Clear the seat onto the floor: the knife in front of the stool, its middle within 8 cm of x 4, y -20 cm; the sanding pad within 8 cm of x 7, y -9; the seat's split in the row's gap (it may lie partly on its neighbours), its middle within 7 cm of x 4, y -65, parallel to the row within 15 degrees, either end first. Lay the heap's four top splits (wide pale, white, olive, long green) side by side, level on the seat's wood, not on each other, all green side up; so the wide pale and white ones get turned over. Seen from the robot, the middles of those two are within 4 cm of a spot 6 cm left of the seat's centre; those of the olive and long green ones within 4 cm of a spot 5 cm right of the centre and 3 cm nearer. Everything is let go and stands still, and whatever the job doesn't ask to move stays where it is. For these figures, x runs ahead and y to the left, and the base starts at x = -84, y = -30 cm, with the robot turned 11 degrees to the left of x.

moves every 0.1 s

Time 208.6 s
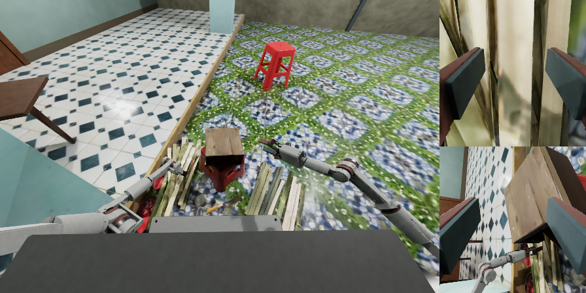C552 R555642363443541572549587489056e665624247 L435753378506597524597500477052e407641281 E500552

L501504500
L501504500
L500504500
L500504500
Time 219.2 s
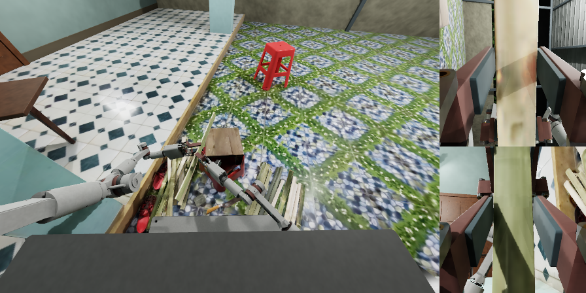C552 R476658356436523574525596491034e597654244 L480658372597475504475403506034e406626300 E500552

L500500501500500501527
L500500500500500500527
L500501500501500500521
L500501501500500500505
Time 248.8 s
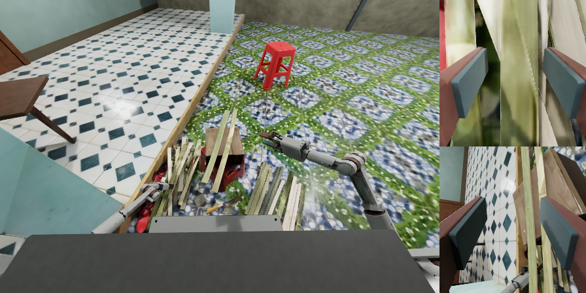C552 R553631364445542573549586488046e644640245 L415757360508589544599500483048e386651246 E500552

hold
hold
hold
L500501500500500500466
L500501500500500500466
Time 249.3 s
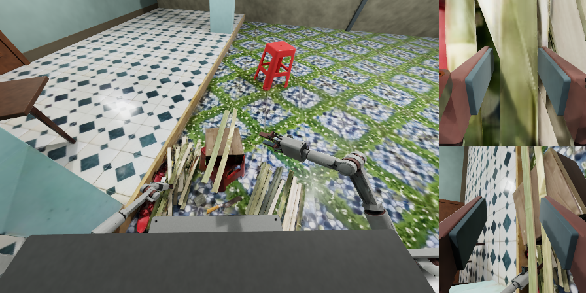C552 R553631364445542573549586488046e644640245 L415757360508589544598500483035e386651246 E500552

L500501500500500500476
L500501500500500500483
L500500500500500500483
L501500500500500500483
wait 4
L504501499
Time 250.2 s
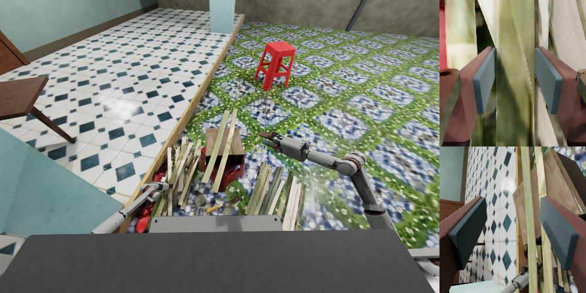C552 R553631364445542573549586488046e644640245 L415757360508589544598500483032e386651246 E500552

L508501498
L512500498
L514500498
L513501497
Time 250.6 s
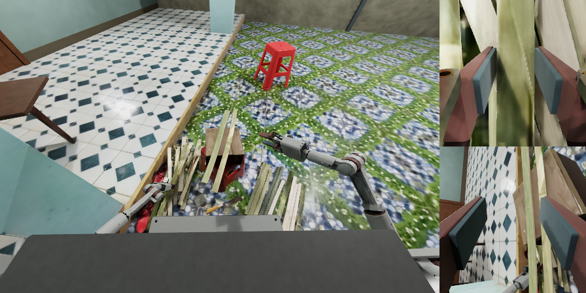C552 R553631364445542573549586488046e644640245 L419757360508589544598500482032e389651246 E500552

L513501497
L508499498
L505497500
L502492500
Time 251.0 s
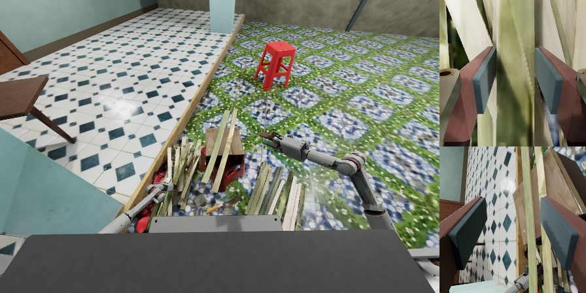C552 R553631364445542573549586488046e644640245 L423756359508589544598500482032e391652245 E500552

L501487500
L503469509
L505454518
L508447522
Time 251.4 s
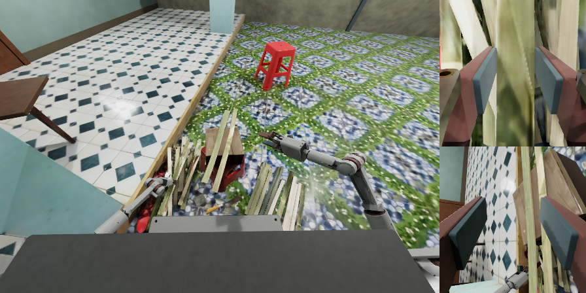C552 R553631364445542573549586488046e644640245 L424745362508590544599500483032e389652246 E500552

L510448519
L513447516500501500490
L514447515500502500490
L515447515
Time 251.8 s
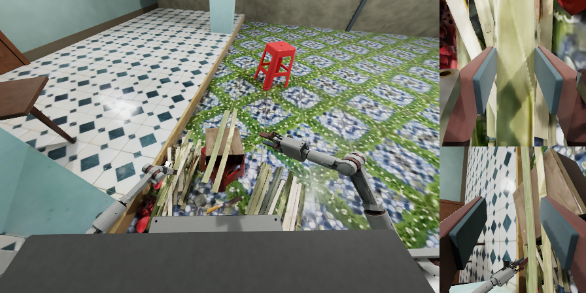C552 R553631364445542573549586488046e644640245 L429720368508590543598500481032e389650253 E500552

L516447514500501499490
L519447514
L520447514501502500490
L524449512
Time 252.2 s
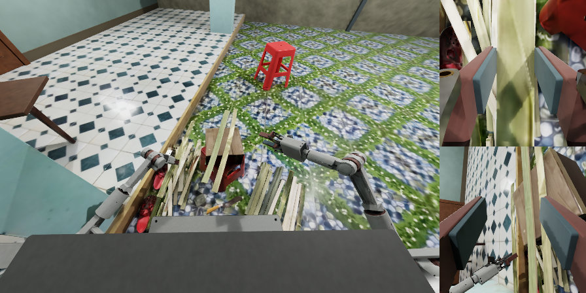C552 R553631364445542573549586488046e644640245 L436698373509590542598500479032e392648263 E500552

L527450511
L532452509
L535454508500501499490
L538456506
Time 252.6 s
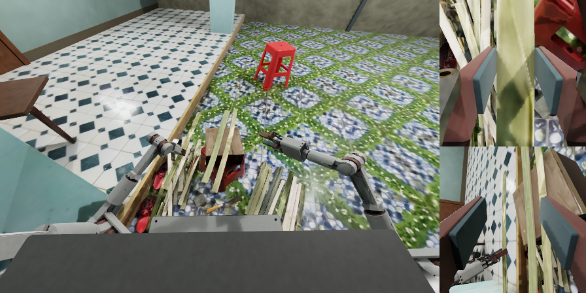C552 R553631364445542573549586488046e644640245 L448681376509591541598500478032e400645274 E500552

L539457506
L541458505
L541458505
L541458504
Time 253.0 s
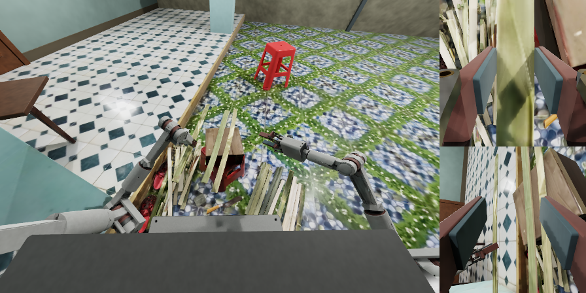C552 R553631364445542573549586488046e644640245 L466661378510590541598499478032e414638286 E500552

L540458504e523476532
L524476503e508484522
L506492503
hold
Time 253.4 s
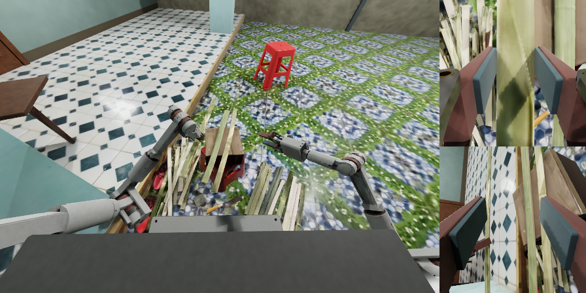C552 R553631364445542573549586488046e644640245 L475653379511590542597499477032e420633293 E500552

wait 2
L507504500e503500501
L527512500499501500490e513498501
L551520499e526495501
L570525496e536492500
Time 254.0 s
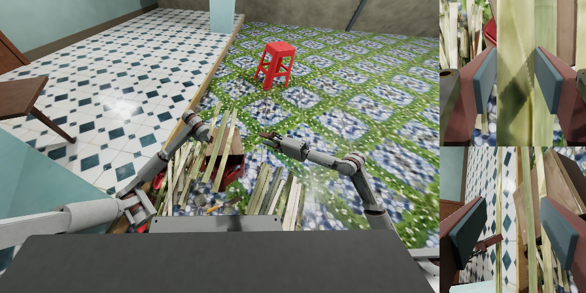C552 R553631364445542573549586488046e644640245 L489660379511591541597499477032e427631293 E500552

L579527492501501499490e541489499
L579525488e541488498
L570521487502502500490e538486498
L555514489503502501490e531488498
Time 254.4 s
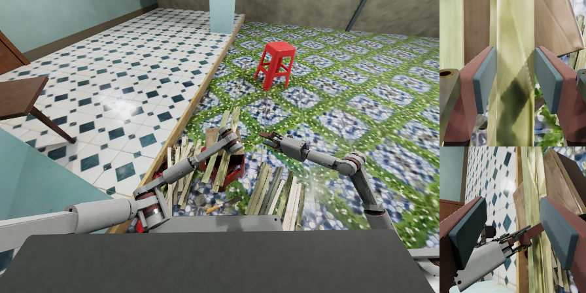C552 R553631364445542573549586488046e644640245 L520669375512590543597499476032e442626293 E500552

L533508493e519492498
L513502497e508497499
L502500500
hold
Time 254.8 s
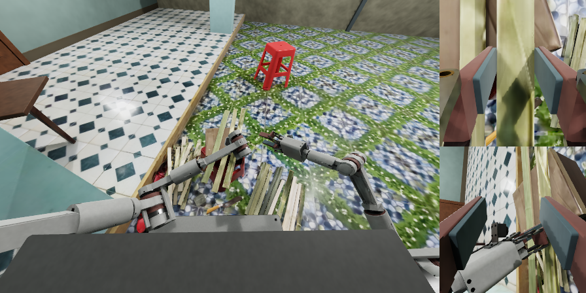C552 R553631364445542573549586488046e644640245 L525671374511589544597500475032e446624293 E500552

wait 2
L501503500
L501506500
L500507500
L500506500e493501504
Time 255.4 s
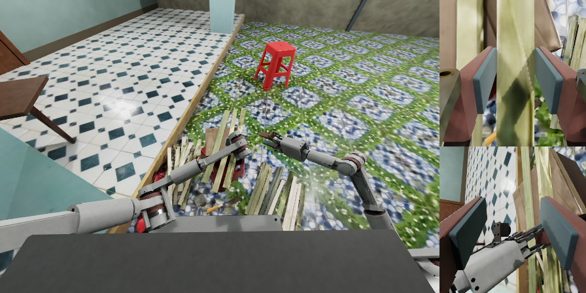C552 R553631364445542573549586488046e644640245 L526672374512589544597499475032e446624293 E500552

L500506500e493500505
L499505501
L499505500
L499505500
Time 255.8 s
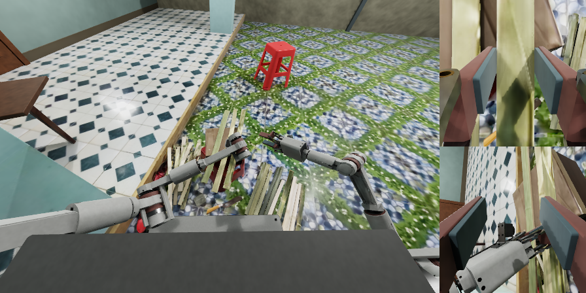C552 R553631364445542573549586488046e644640245 L526674374512589544597499475032e445624294 E500552

L500505500
L500505500
L500504500
L500504500
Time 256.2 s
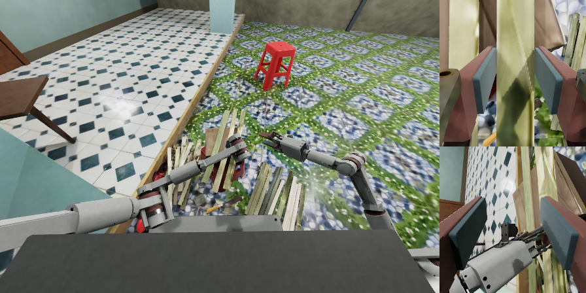C552 R553631364445542573549586488046e644640245 L526676374512589544597499475032e444624294 E500552

L500505500
L500505500
L500504500
L500504500500500499490
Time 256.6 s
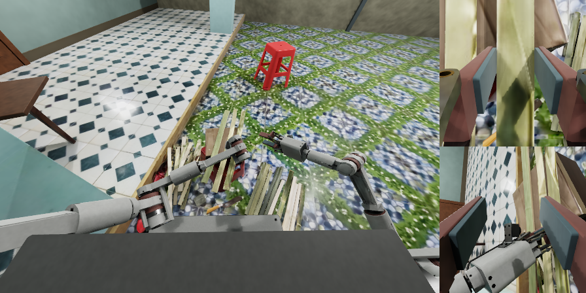C552 R553631364445542573549586488046e644640245 L526677374512589544597499475032e444625293 E500552

L500503500
L499502500
hold
hold
hold
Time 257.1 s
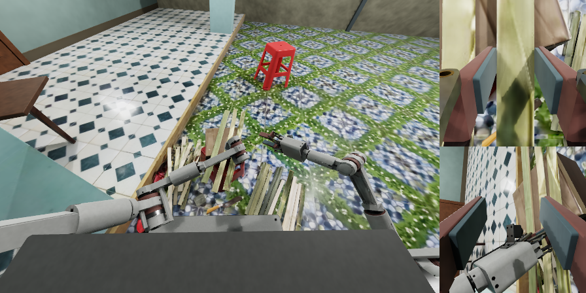C552 R553631364445542573549586488046e644640245 L526678374512589543597499475032e444625293 E500552

L500501500500500500514
L500501500500500500513
L500501500500500500510
hold
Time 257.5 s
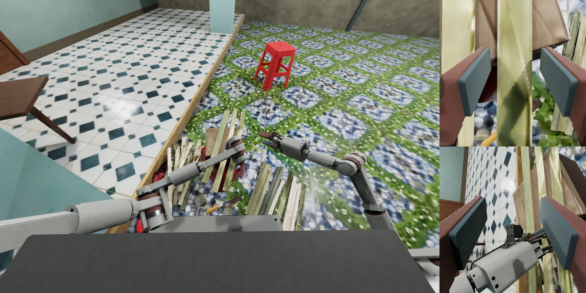C552 R553631364445542573549586488046e644640245 L526678374512589544597499475043e444625293 E500552

hold
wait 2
L493481500
L486461499500498500500
L473461501500497500500
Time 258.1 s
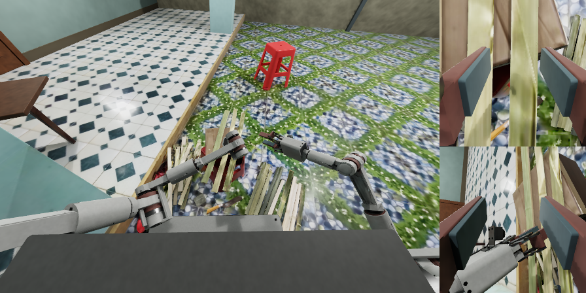C552 R553631364445542573549586488046e644640245 L521668373511589544597499477043e442625294 E500552

L462469500500496500500
L457473500500495500500
L458473500499496500500e473501511
L457473500499496500500e472499513
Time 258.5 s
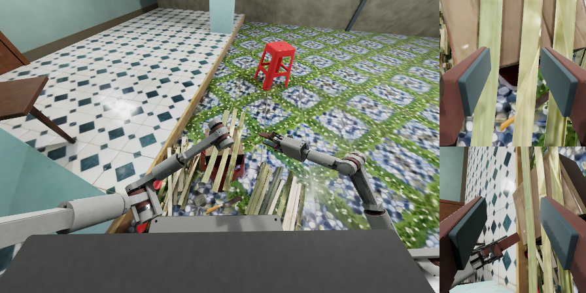C552 R553631364445542573549586488046e644640245 L504656372508590543599499483043e432626297 E500552

L456471502500495500500
L457472501500495500500
L458472501500496500500
L476484500
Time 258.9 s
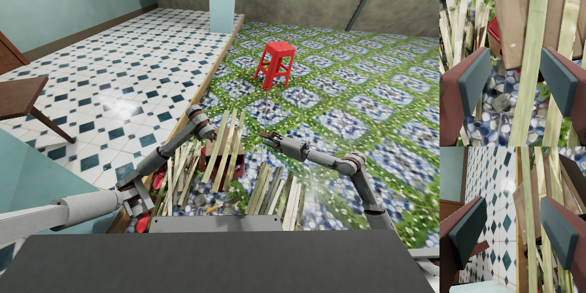C552 R553631364445542573549586488046e644640245 L487645372505590543600499490043e424626300 E500552

L494496501e492498505
Le495498504
hold
hold
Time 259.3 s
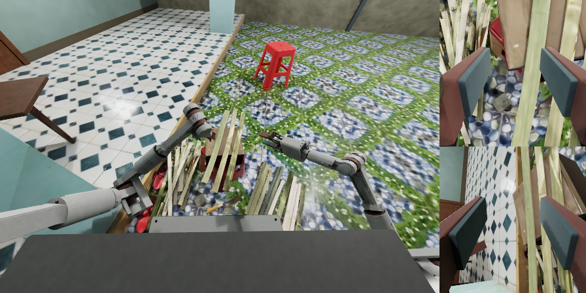C552 R553631364445542573549586488046e644640245 L486644372506590543599499490043e423625301 E500552

hold
L499503503500499499500e499502498
L497511512500498497500e499507494
L492523523499496495500e499512487
L483537532499495494500e500517481
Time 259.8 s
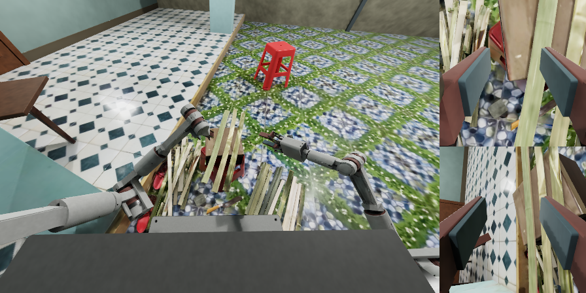C552 R553631364445542573549586488046e644640245 L483651380509589544600493494043e422628297 E500552

L472551538499493494500e499521475
L460566537499491494500e500523470
L447580532499491496500e500525465
L435594520498491499500e501524462
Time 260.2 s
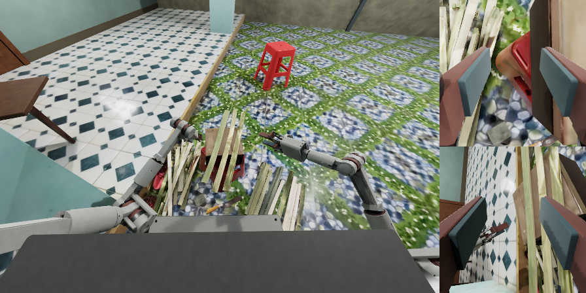C552 R553631364445542573549586488046e644640245 L464679396510588546599486505043e422638284 E500552

L427602505498491501500e502523460
L422607488498492503500e502521458
L422607471497494504500e502518459
L428601457495495505500e502514462
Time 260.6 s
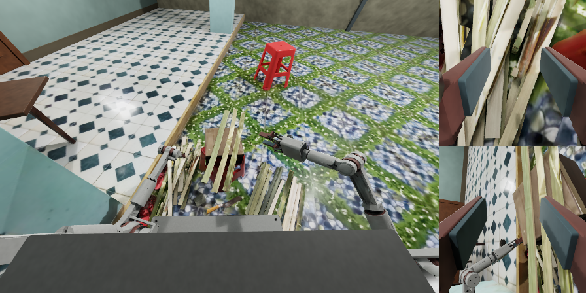C552 R553631364445542573549586488046e644640245 L436718393502589545599491514043e423645269 E500552

L437589450495496505500e503511467
L450572451496498505500e503509471
L463553458497499504500e502506478
L479531473e501504487
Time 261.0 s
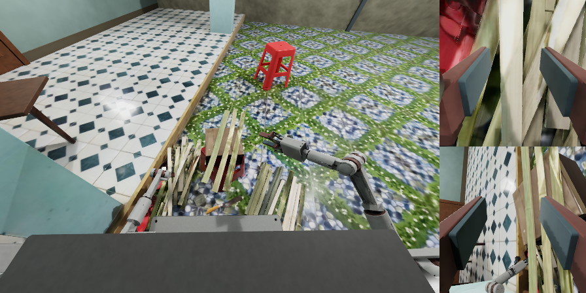C552 R553631364445542573549586488046e644640245 L414749373494592540598499518043e425649257 E500552

L493512489e500502495
L499503498
hold
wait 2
L501502501
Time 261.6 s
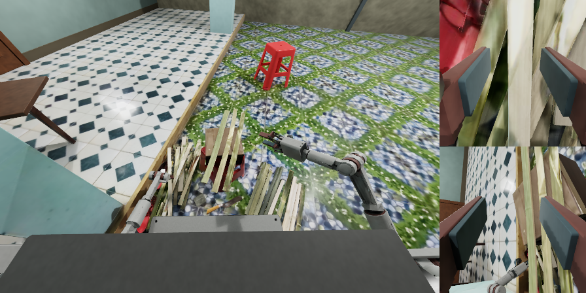C552 R553631364445542573549586488046e644640245 L412752370494592539598499518043e424649255 E500552

L502503501
L501504501
L501504501e483503502
L501504501e479504502
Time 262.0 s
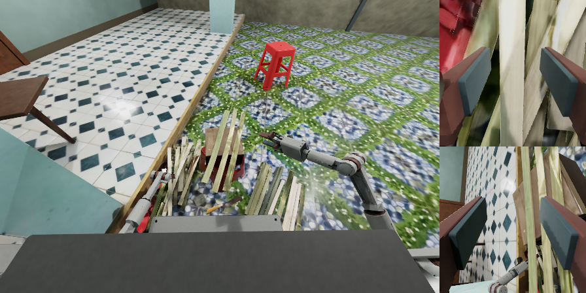C552 R553631364445542573549586488046e644640245 L414753371494592540598498518043e422650256 E500552

L498504501499501501500
L499505500
L501504501
L501503501e487502502
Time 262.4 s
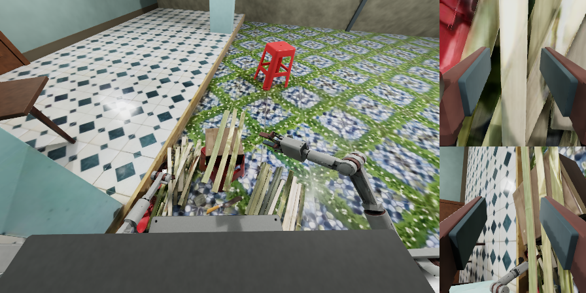C552 R553631364445542573549586488046e644640245 L414755371494592539598499518043e419650257 E500552

L500503501e484502502
L498503500
L499504499
L500505500
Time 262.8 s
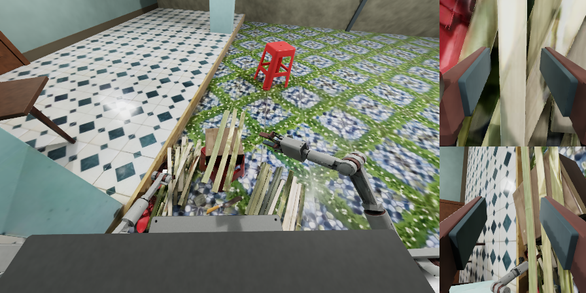C552 R553631364445542573549586488046e644640245 L414756371494592539598499518043e415650258 E500552

L500505500
L500504500e489501503
L499504500e487501503
L498504500
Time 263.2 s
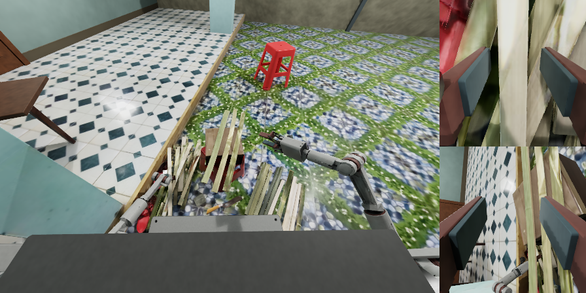C552 R553631364445542573549586488046e644640245 L414758371494592539598499518043e413650258 E500552

L499504500
L500504500
L500502500
hold
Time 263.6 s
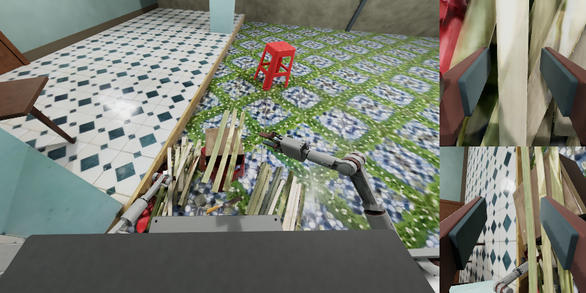C552 R553631364445542573549586488046e644640245 L414759371494592539598499518043e413650259 E500552

hold
hold
L500501500500500500466
L500501500500500500466
L500500500500500500477
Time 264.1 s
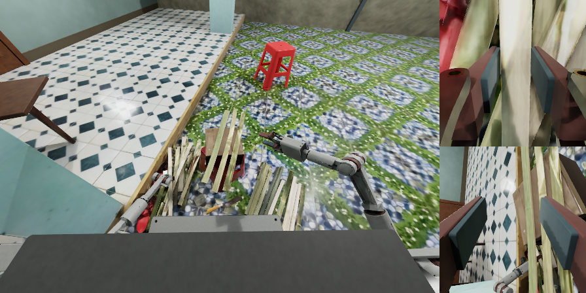C552 R553631364445542573549586488046e644640245 L414759371494592539598499518026e413650259 E500552

L500500500500500500484
L500501500500500500484
L500501500500500500484
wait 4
L501500501500499500490
L503500501500498500490
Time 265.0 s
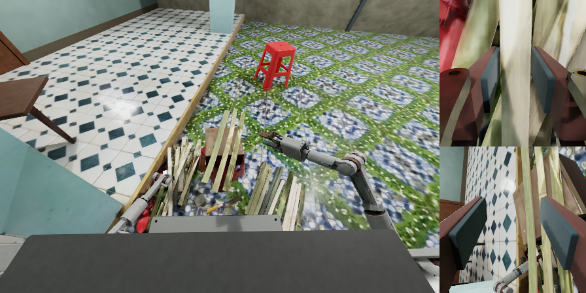C552 R553631364445542573549586488046e644640245 L414759371493592539598499518026e413650259 E500552

L505500501500497500490
L505500500500496500490
L505500501500496500490e499500503
L505500501500496500490e497500504
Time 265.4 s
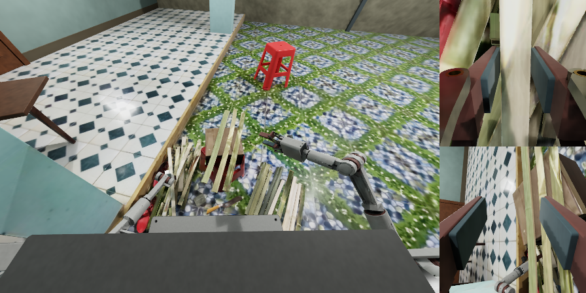C552 R553631364445542573549586488046e644640245 L416759371492592538597499523026e414650260 E500552

L503493501
L504487501500498500490
L506468503500498498490
L508451504500500496490
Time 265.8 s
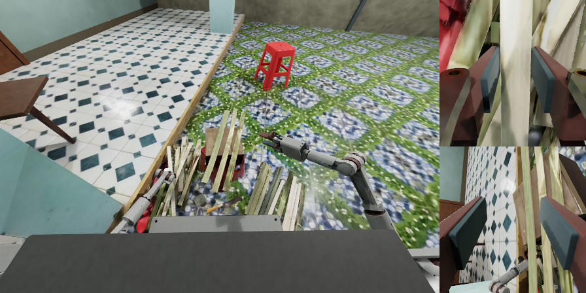C552 R553631364445542573549586488046e644640245 L418749372492593537597498525026e414650258 E500552

L514450506500502490490e483503492
L517456506500503484490e476502498
L514461506500504483490
L515465506500504482490
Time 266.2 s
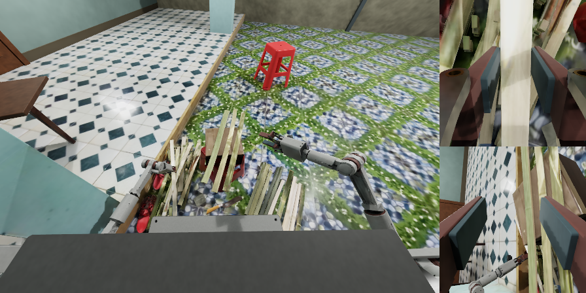C552 R553631364445542573549586488046e644640245 L426731373516592536595475519026e407651257 E500552

L515467506499504482490
L514466507499504482490
L514466507500504482490
L514466507500504482490
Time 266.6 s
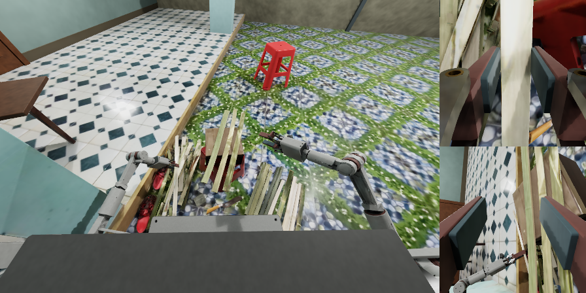C552 R553631364445542573549586488046e644640245 L434716375544584533586450513026e400649261 E500552

L515467506499504482490
L514467507499504482490
L515467506499504482490
L515467506499504482490
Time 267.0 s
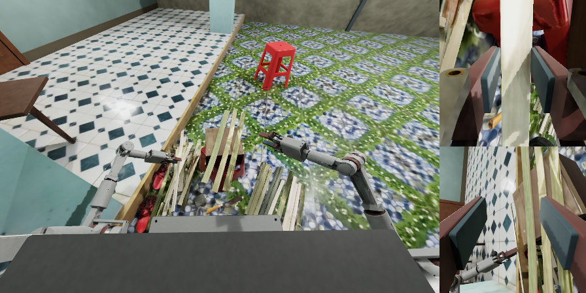C552 R553631364445542573549586488046e644640245 L440703377565570529572431509026e396647266 E500552

L515467506499504482490
L515467506499504482490
L518468504499504482490
L519469503498504482490
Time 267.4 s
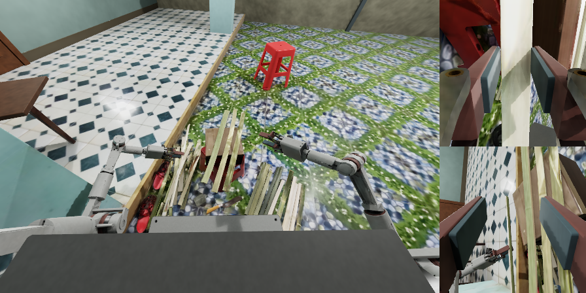C552 R553631364445542573549586488046e644640245 L448688379585547522548412505026e395643275 E500552

L522471500498504482490
L525471499499504481490
L528473496499505481490
L529474495498504482490
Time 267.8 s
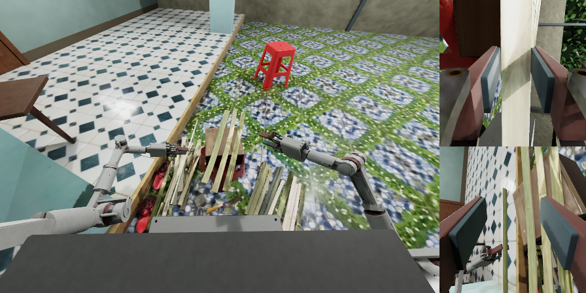C552 R553631364445542573549586488046e644640245 L459676377596522516522402503026e398639281 E500552

L529475494498504482490
L530476493499505481490
L530475493499505481490
L530474494498505481490
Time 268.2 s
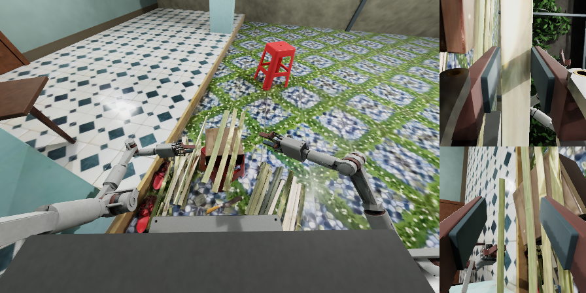C552 R553631364445542573549586488046e644640245 L471665374600494508494400504026e403635289 E500552

L530475494498505481490
L530474494498504482490
L517484497499502490490e507481523
L505495499e502491510
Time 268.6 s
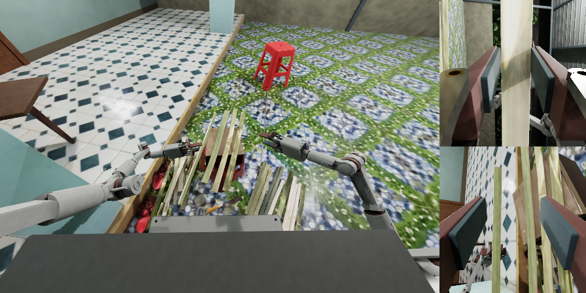C552 R553631364445542573549586488046e644640245 L481658372597475504475403505026e407627298 E500552

L501499501
hold
hold
hold
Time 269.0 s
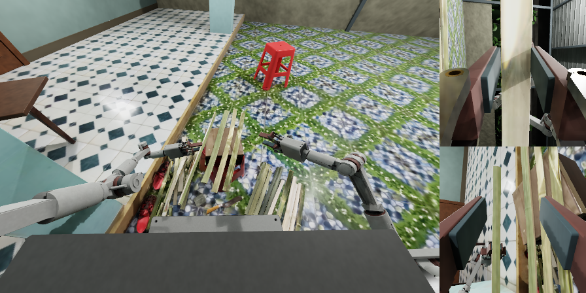C552 R553631364445542573549586488046e643641245 L481658372597475504475403505026e407626299 E500552

hold
R493504501500500501500e495503498 Le498495505
R477514505501499505500e479511494 Le498495505
R454527506501499508500e459521488 Le498495504
R434540503500500510500e441526482 Le498496504
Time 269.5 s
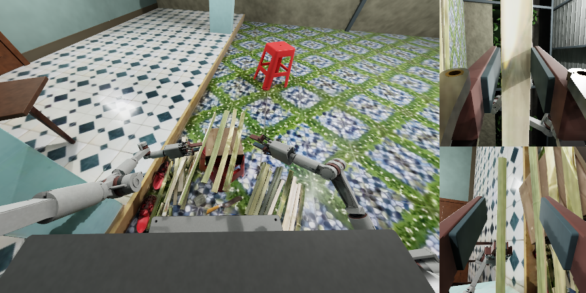C552 R543637366442537573544589490046e635645242 L481658372597475504475403506026e407626300 E500552

R417544496501499511500e428525476 Le497496504
R406543487501499511500e422520471 Le497496504
R403535478501500510500e422512470 Le498496504
R409524473501500508500e430505471 Le498496504
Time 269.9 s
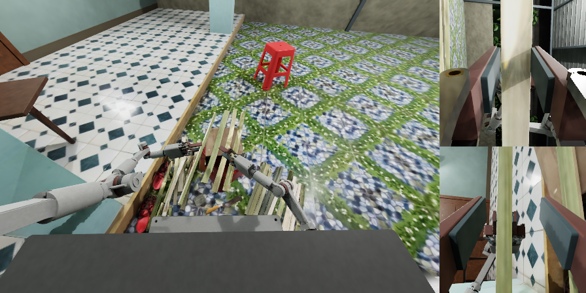C552 R502654360437524574529595494046e603654230 L481658372597475504475403506026e407626300 E500552

R426513475501499506500e444500477 Le497496503
R454505483501499504500e466498486 Le497496503
R481501492e486498494 Le497496503
R497501498 Le497496504
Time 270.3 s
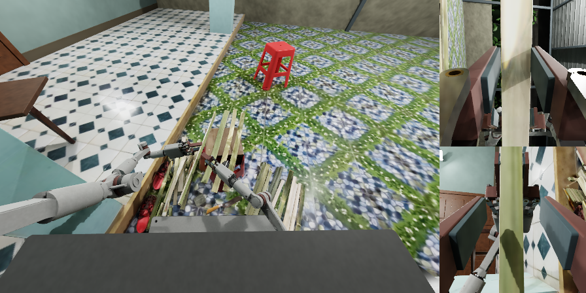C552 R485656353435520573525597495046e589654224 L481658372597475504475403506026e407626300 E500552

Le497496503
Le497496504
Le498496504
Le498496504
Le497496503
